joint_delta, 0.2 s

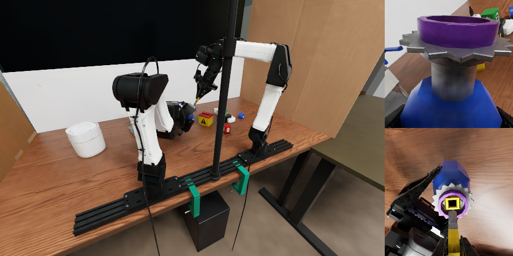R joints 27 84 89 -74 -17 38, 261 -62 270, 17 40 -90, -10 -90 -42, 8. L joints -39 87 18 57 10 25, 282 -12 157, 64 -74 -21, -74 -54 -39, 54. Camera -386 284 528, 77 -37 -51, -43 -90 0

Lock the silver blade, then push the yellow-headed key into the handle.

R496466460531498492492 L510494510480515456487
